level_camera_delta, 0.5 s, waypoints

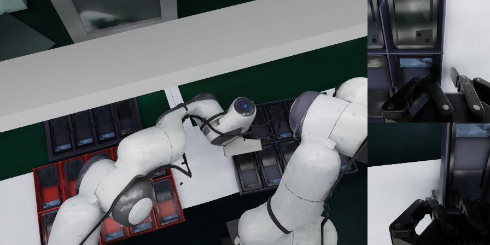R 661 1189 400, 0 100 1, -98 0 -19, 37. L 181 1188 388, -1 100 0, -98 -1 -19, 38. Camera 1213, 0 93 37, 100 0 0

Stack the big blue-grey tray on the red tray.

R502496499499500500490 L502496499499500500490
